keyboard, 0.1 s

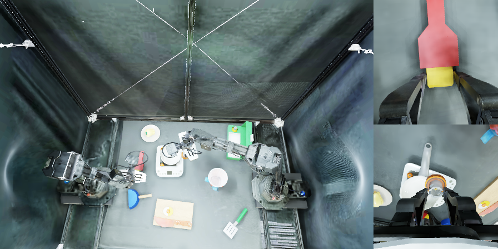R 22 1113 365, -17 98 -8, 38 -1 -92, 27. L -250 1252 295, 8 88 47, 99 -1 -15, 35. Camera 1263, 2 90 43, 100 -3 0

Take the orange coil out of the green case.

R> a16 f5 s21 q2 x27 L> x35
